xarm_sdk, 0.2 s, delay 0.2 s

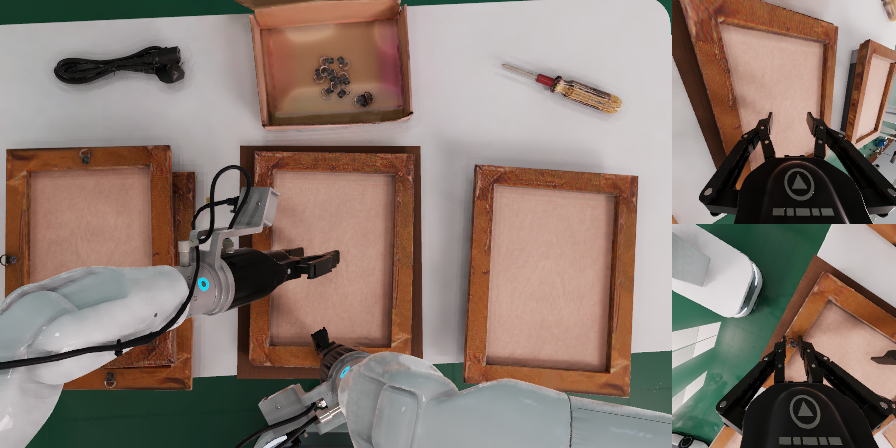R 294 -3 45, -9 15 -99, 88 48 0, 22. L 455 13 50, 15 -50 -85, -8 -87 49, 60. Camera 447 -6 856, 7 -1 -100, 0 -100 1
right.set_servo_cartesian([293.8, -2.7, 45.2, -179.8, -9.8, 118.8])
right.set_gripper_position(181)
left.set_servo_cartesian([455.3, 13.4, 50.1, 150.0, -9.8, 0.3])
left.set_gripper_position(495)

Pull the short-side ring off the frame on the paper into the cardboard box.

right.set_servo_cartesian([294.7, -4.4, 61.0, -179.8, -9.9, 118.6])
right.set_gripper_position(0)
left.set_servo_cartesian([451.4, 18.3, 44.3, 150.8, -9.3, -0.1])
